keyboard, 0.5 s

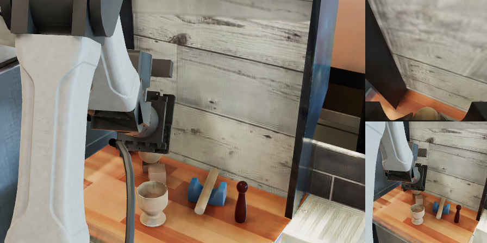R -58 492 812, 16 54 82, 98 0 -19, 40. Camera 531, 0 47 88, 100 0 0

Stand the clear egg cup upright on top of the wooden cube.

> z16
